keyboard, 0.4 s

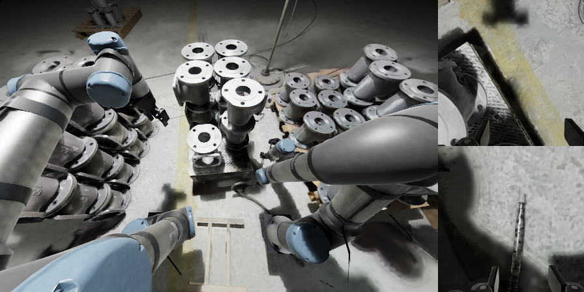R 332 840 339, 4 99 17, 96 0 -27, 56. L -288 462 376, 0 100 -1, -91 0 42, 79. Camera 962, -1 88 47, 100 1 0

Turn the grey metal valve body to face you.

R> r5 L> x1
